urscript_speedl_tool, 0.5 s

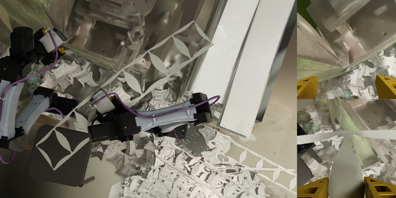R -153 1030 165, -37 69 62, 78 -13 61, 36. L -351 1001 392, 30 72 63, 61 36 -71, 63. Camera 1969, 0 98 17, 100 0 0

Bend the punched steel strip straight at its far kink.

speedl(in_tool([-0.003, 0.123, 0.005, 0.03, -0.03, 0.05]), a=5) # right
rq_move(255) # right
speedl(in_tool([0.000, -0.004, 0.002, 0.00, 0.00, -0.01]), a=5) # left
rq_move(80) # left
